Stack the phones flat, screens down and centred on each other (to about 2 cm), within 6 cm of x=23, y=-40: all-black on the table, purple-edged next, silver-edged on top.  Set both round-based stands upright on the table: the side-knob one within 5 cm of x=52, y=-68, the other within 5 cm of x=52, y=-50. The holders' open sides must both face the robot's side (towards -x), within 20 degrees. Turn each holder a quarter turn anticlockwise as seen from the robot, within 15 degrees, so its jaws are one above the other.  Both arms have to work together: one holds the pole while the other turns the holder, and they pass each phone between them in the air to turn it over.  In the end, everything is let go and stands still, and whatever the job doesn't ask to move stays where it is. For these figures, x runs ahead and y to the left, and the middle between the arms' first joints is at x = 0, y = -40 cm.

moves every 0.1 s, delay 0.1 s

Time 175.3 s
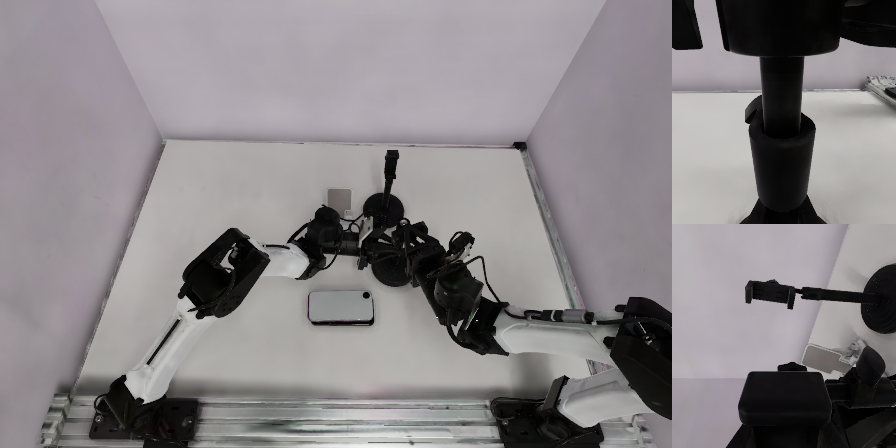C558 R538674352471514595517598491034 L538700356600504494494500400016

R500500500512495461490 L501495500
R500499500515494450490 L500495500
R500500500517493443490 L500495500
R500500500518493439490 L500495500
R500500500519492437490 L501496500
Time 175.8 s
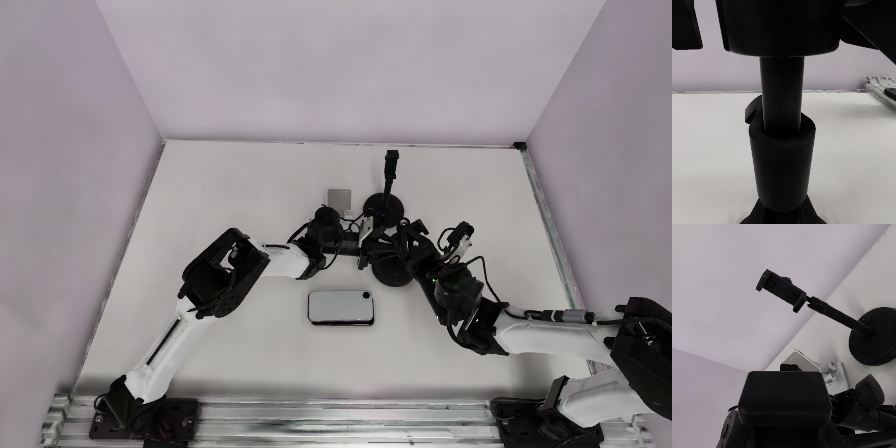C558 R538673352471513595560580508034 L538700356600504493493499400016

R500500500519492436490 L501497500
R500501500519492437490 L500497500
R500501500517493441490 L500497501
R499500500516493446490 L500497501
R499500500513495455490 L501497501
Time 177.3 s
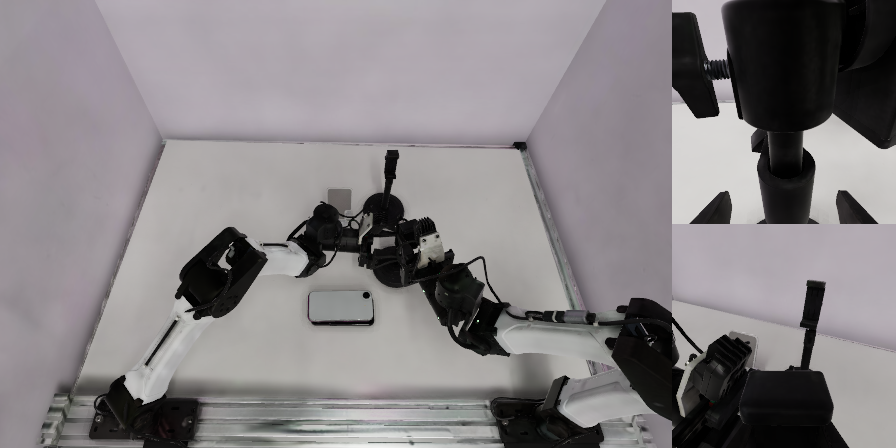C558 R536673351469513594595493532034 L538696356600502493493502400062

R501499502502501497490 L501512500
R502499502502501497490 L501512500
R501499502502501497490 L496510500
R501499501502501497490 L491508501
R501500501502501497490 L479503501
R501500502501501497490 L468499501
R501496502502501498490 L463492500
R501493502502501498490 L466487498
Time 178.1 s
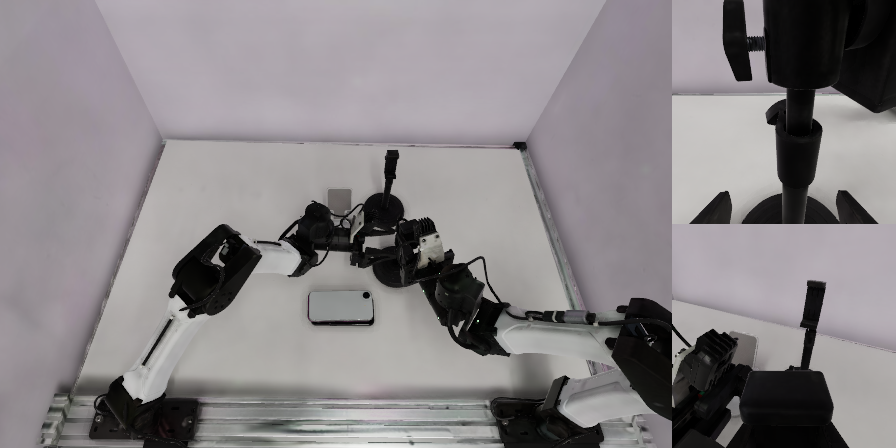C558 R536673351469513594595493532034 L530695359600504497497500400062

R500491502503501499490 L473490495501503500500
R500491502503501499490 L485499491500504501500
R500485502504501500490 L491506490499504502500
R500481503504501501490 L493510490499504502500
R500477503505501502490 L493510491499504502500
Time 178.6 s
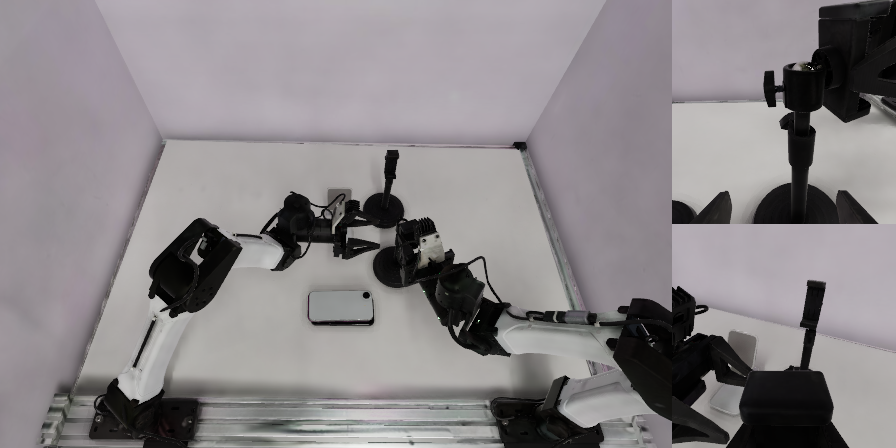C558 R537673351469513594594492532034 L523690359600502497497501400062

R499475503505501503490 L492508493499503502500
R498473504506501504490 L493505495500503501500
R497470504507501505490 L495506494500503501500
R497467505507501506490 L497507493500503501500
R496464505508502507490 L498509493499503502500
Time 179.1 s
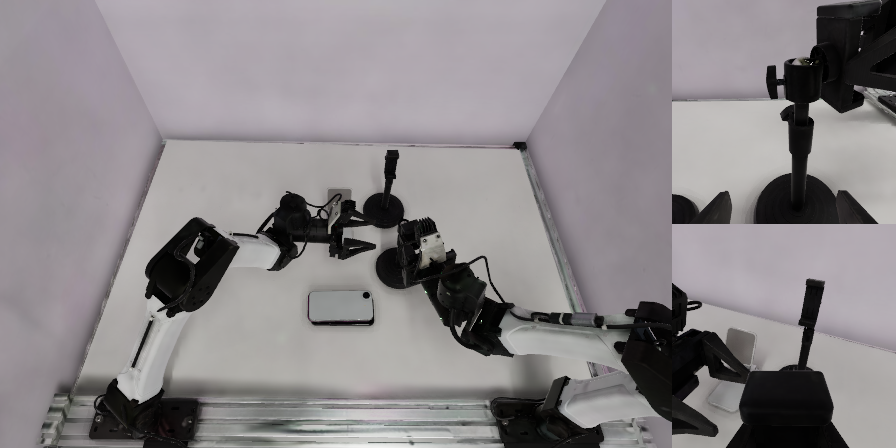C558 R537673350470514594594491532034 L521689360600502496496502400062

R496465505508502507490 L499509492499503502500
R496465506508502507490 L499509493499503502500
R497465507508502507490 L499509493499503502500
R497465507508502507490 L499510493499503502500
R496465506508502507490 L499510493499503502500
R496465506508502507490 L499510493499502502500
R496465506508502507490 L499510493499502502500
R497465507508502507490 L499510493499502502500
R496465507508502507490 L499509494499502502500
R496465507508502507490 L499509494499502502500
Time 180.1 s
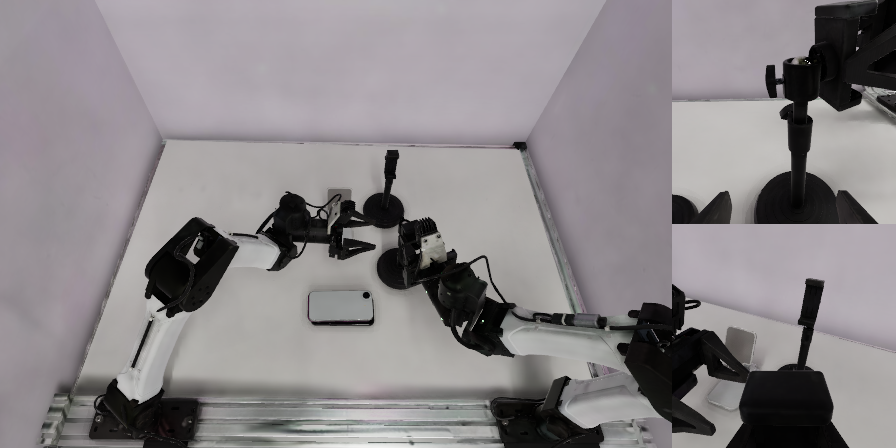C558 R537673350470515594594490532034 L521689359600502496496501400062

R496465506508502507490 L499508494
R496465506508502507490 L500507495
R496465507508502507490 L500507495
R496465507508502507490 L500507495
R496465507508502507490 L500507495
R496465507508502507490 L500507495
R496465507508502507490 L500507495
R496467506508502508490 L500507495
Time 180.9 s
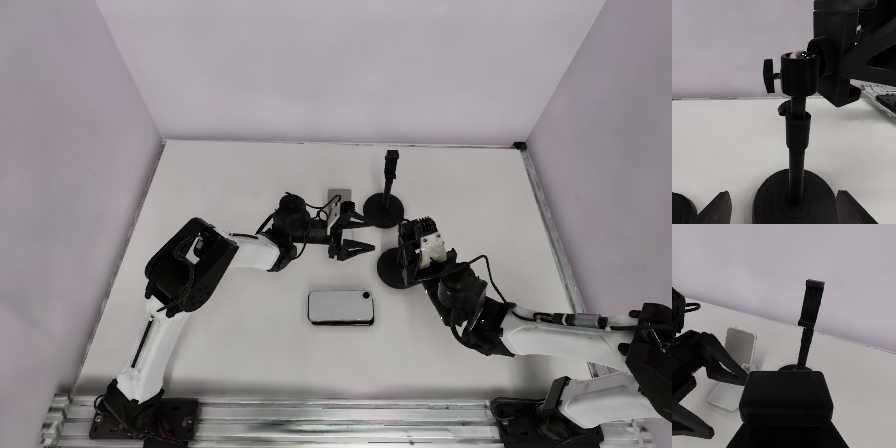C558 R537671351469514594594490532034 L521690359600502496496501400062

R497470505507502507490 L500506496
R498472505507502507490 L500505497
R499472505507502507490 L501504498
R498472505507502507490 L501504498
R498472505507502507490 L501504498
R498472505507502507490 L501504498
R499472505507502507490 L501504498
R499470504506502507490 L501504499
R500469504505501506490 L501504499
R508464508504503505490 L500504499
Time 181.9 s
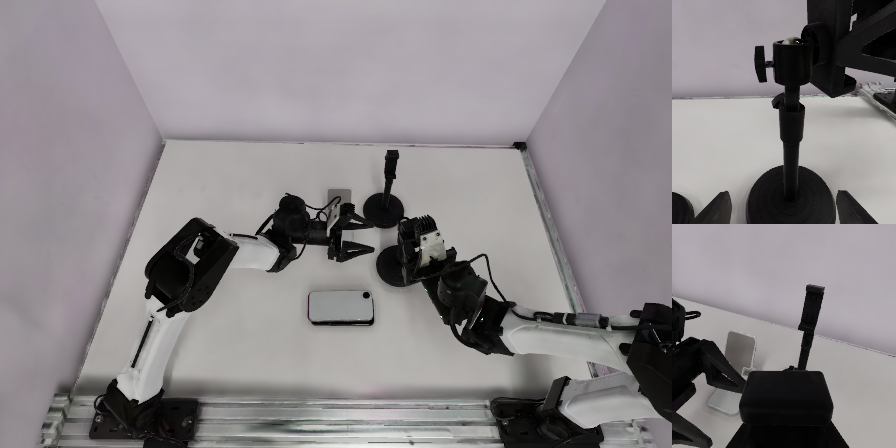C558 R537671350469514594594490532035 L521690358600503495495501400062

R514460513503505504490 L500504499
R523458522504508504490 L500504499
R529459529504510504490 L501504499
R524467526504508503490 L501504499
R523473528503507502490 L501504499
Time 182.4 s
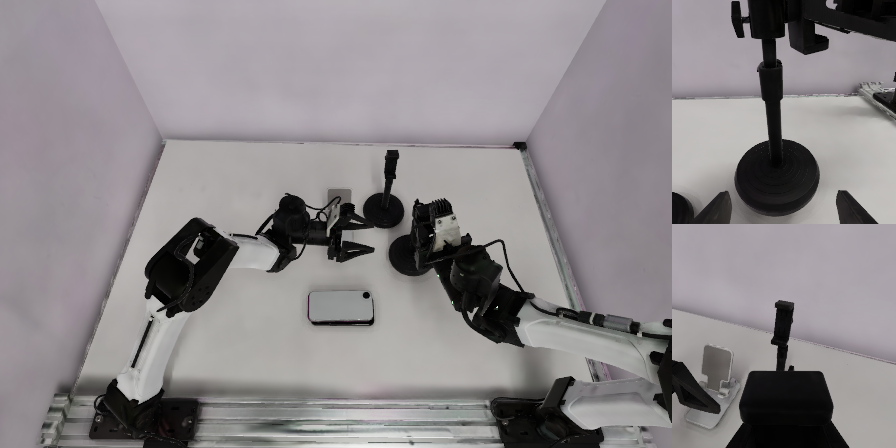C558 R547663357479514597597489523035 L521691358600503495495501400062

R522476530503506502490 L500503500
R518475528504505502490 L500503500
R520475533506505503490 L500504500
R518478535506504502490 L501504499
R514482534505502502490 L501503499
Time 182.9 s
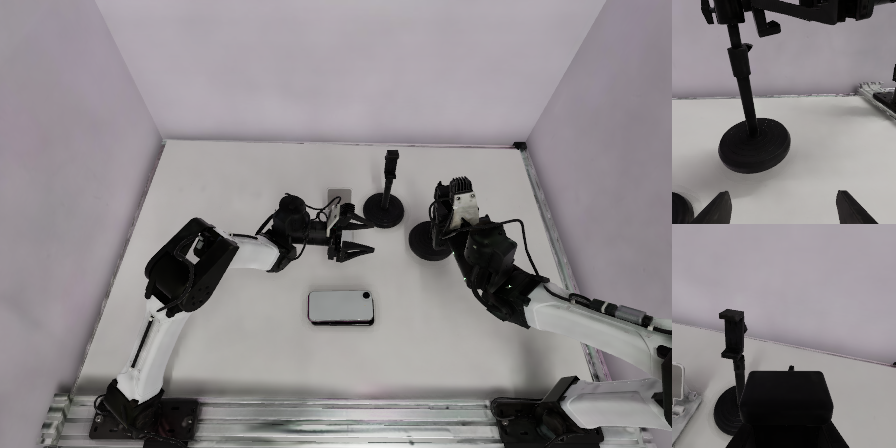C558 R557661367487516598598489515035 L521691358600503495495501400062

R516484537506503503490 L500504499
R516483539507502504490 L500504500
R513482536508501504490 L500504500
R515481538509502505490 L500503500
R516478540512503506490 L500503500
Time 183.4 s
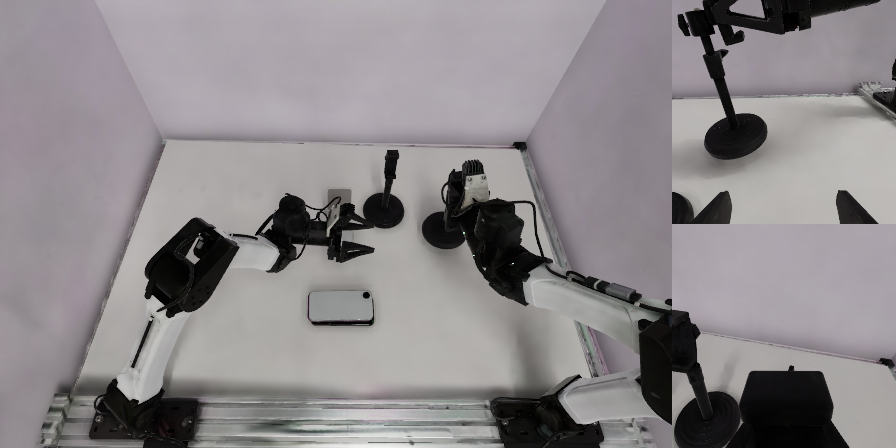C558 R566665378494520598599487509035 L521691358600503495495501400062

R512475537513502507490 L501503500
R515478538513503507490 L501503499
R517482538513504507490 L501503499
R511479531513503507490 L500503500
R508484527514502507490 L500503500
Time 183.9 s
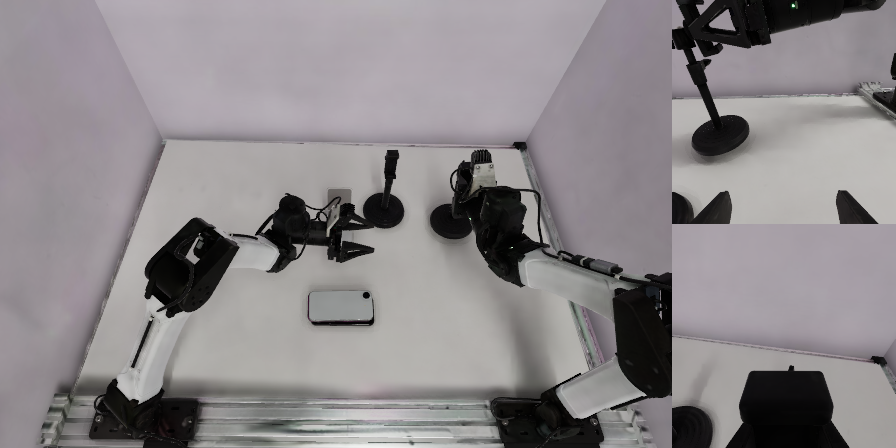C558 R574670389499520598599489503035 L521691358600503495495501400062

R504488521514501506490 L500503500
R500491518513500506490 L501503499
R500495514512500505490 L501503500
R499497510510500504490 L501503500
R500501507508500504490 L500503500
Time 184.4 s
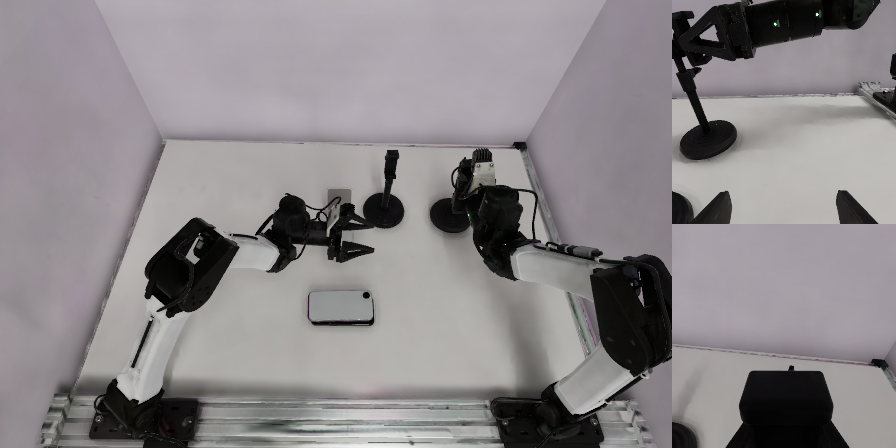C558 R575673393499515599600491502035 L521691358600503495495501400062

R500504505506500503490 L500503500
R501506504504500502490 L500503500
R501508503503500502490 L500503500
R501510503502501502490 L501503500
R502513503 L500503500
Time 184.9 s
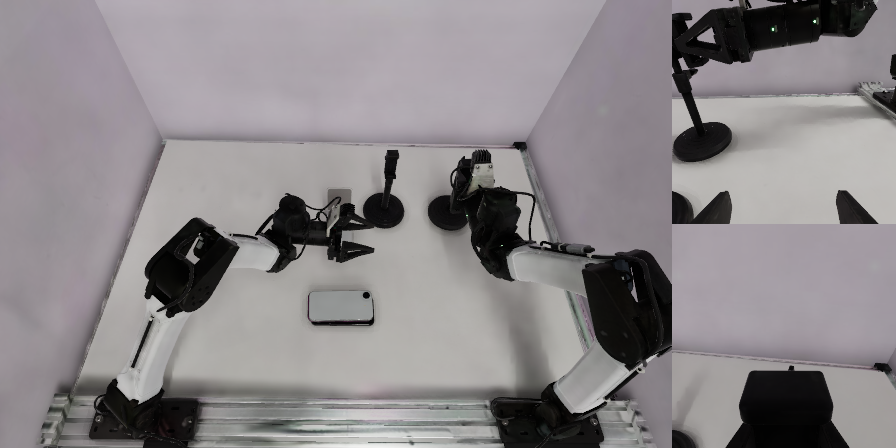C558 R574673394499513599600492502035 L521691358600503495495501400062

R501516502 L500502500
R501515502 L500502500
R501515501 L500502500
R501514501
R501514501
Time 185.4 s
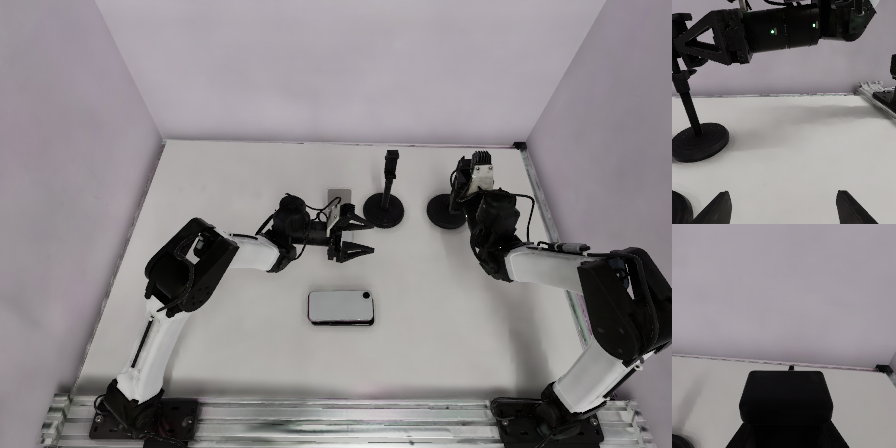C558 R574673394499511599600493502035 L521691358600503495495501400062

R501514501
R501514501
R501514501
R502514501
R501513501
R501512500496500498490
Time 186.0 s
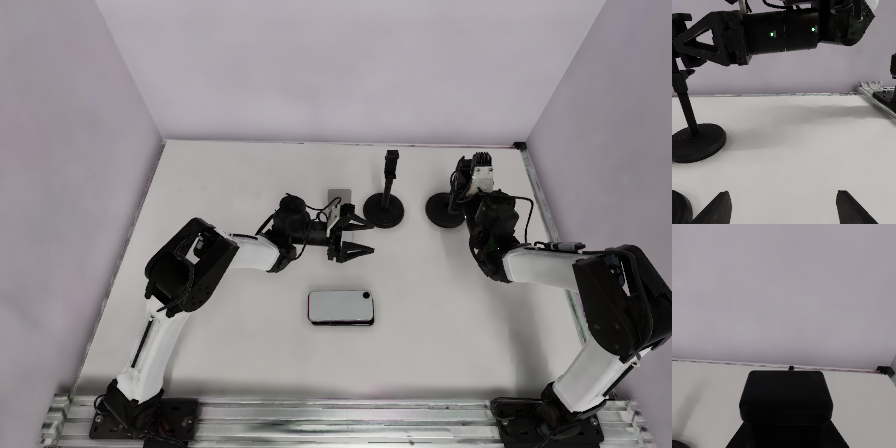C558 R574674394499508600600495501035 L521691358600503495495500400062

R501512500496500498490
R501512500496500498490
R501512500496500498490
R501512500496500498490
R501512500496500498490
R501512500496500498490
R501512499496500498490
R501512500496500498490
R501512499496500498490
R501512499496500498490
R501512499496500498490
R501512499496500498490
R501512499496500498490
R501511499496500498490
R501511499496500498490
R501511499496500498490
R501507499496500499540
R500503499497500499540
R500496499499500500540
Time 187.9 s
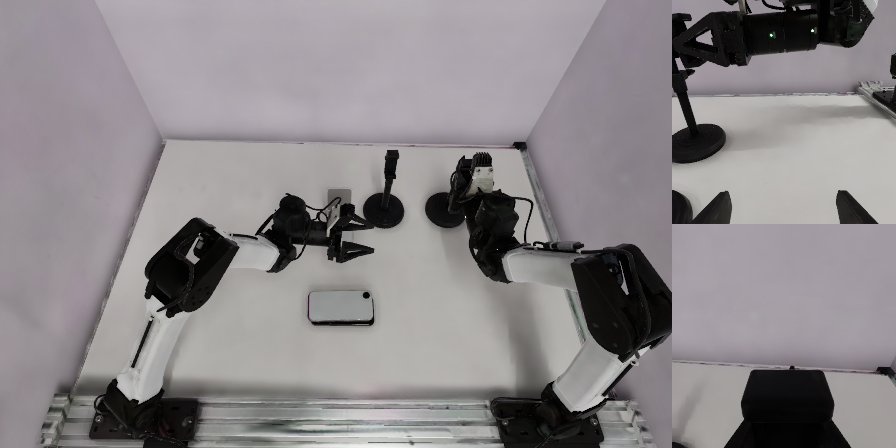C558 R575675394500509600600494501070 L521691358600503495495500400062

R499487499501500500507
R499482494
R499479490
R499472479503500501500
R499466471504500502500
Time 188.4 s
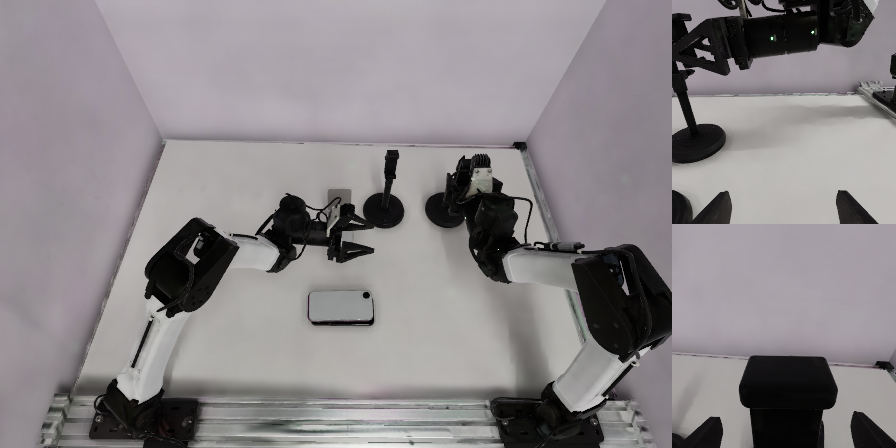C558 R575675393500511599600493501076 L521691358600503495495500400062

R499466473504500502500
R496467476504500502500
R497475480
R498482480
R498483482
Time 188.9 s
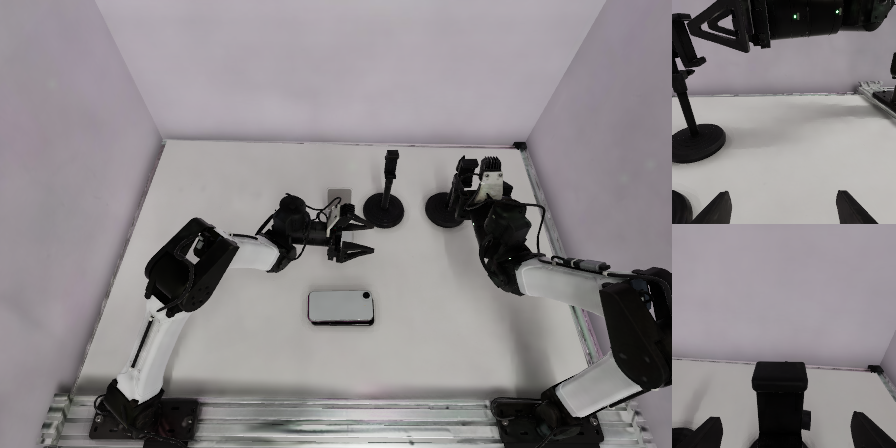C558 R576668385499509600600494501076 L521691358600503495494500400062

R498482484
R498482486
R498483487
R498484487
R498483486
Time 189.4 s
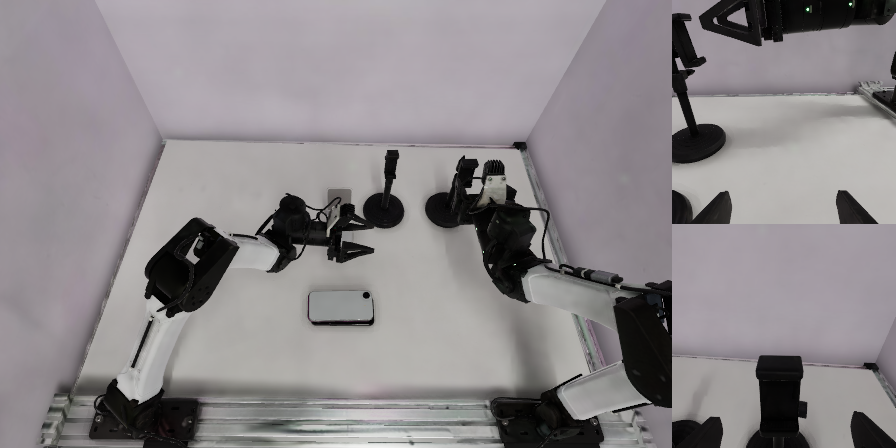C558 R576666381500509600600494501076 L521691358600503495494500400062

R498484487
R498485490
R498487493
R498489494
R498489494
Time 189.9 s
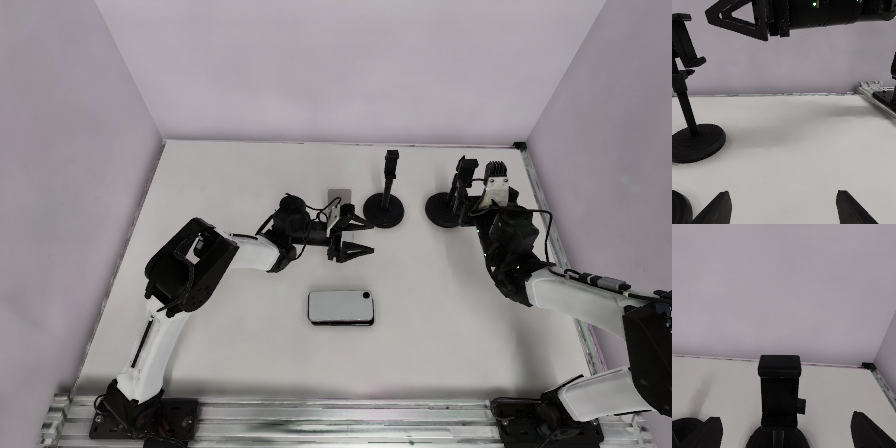C558 R576665380500509600600494501076 L521691358600503495494500400062

R498488494
R498488494
R498488494
R498488494
R498488494
R498488495
R499492497
R500498499
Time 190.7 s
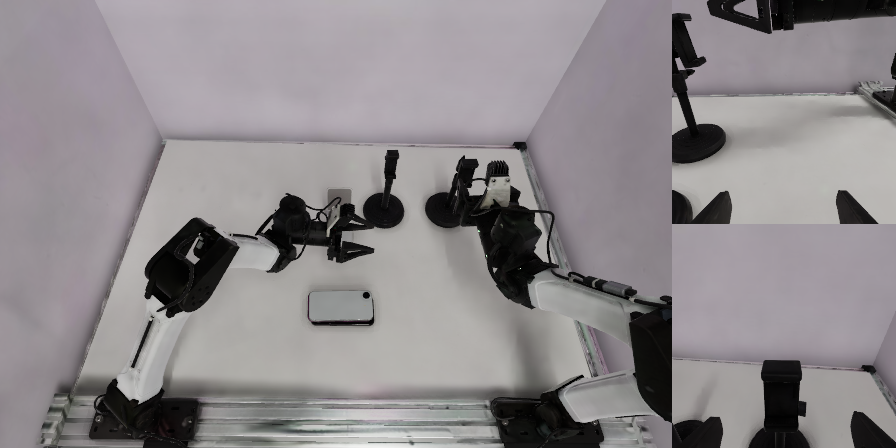C558 R575662378500507600600494501076 L521691358600503495494500400062

hold
hold
hold
hold
hold
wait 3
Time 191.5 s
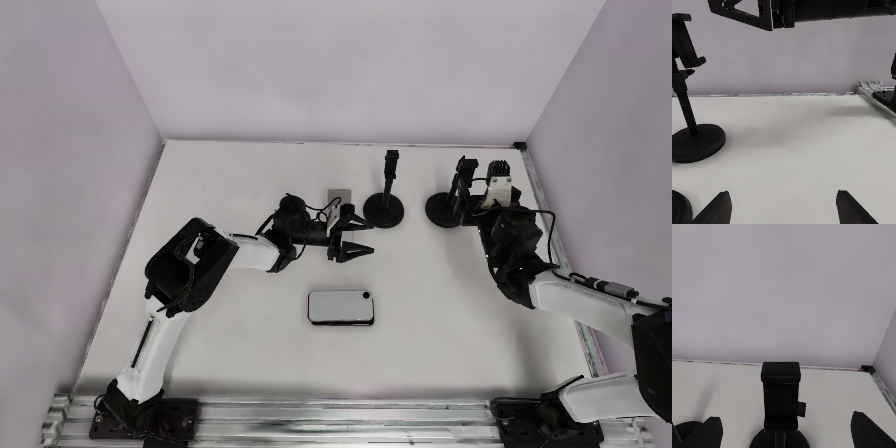C558 R575662378500507600600495501076 L521691358600503495494500400062

hold
hold
hold
hold
hold
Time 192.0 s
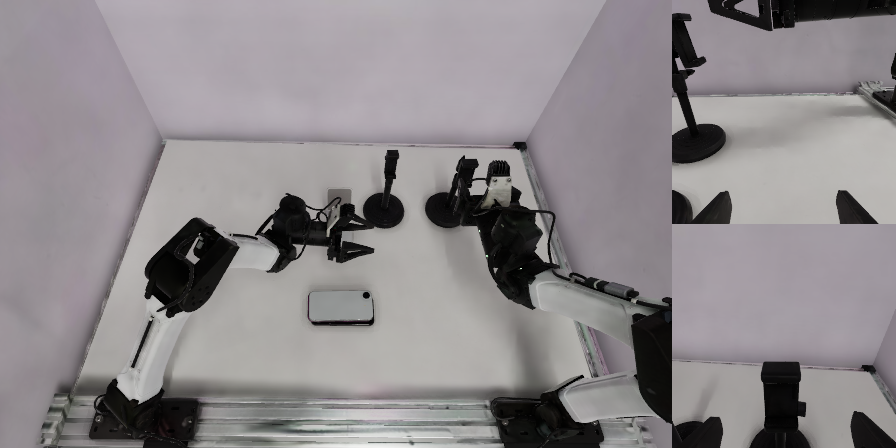C558 R575662378500507600600495501076 L521691358600503495494500400062

done
